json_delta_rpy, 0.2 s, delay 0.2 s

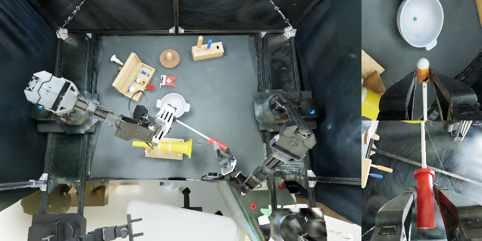R -167 -158 160, 82 54 20, -38 26 89, 21. L -68 18 165, 42 -28 -86, 74 -44 51, 14. Camera -266 -8 1058, 21 -1 -98, -1 -100 1

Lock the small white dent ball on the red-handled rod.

{"right": {"grip": 0.00}, "left": {"position": {"x": 0.2, "y": -0.4, "z": 0.1}, "grip": 0.00}}
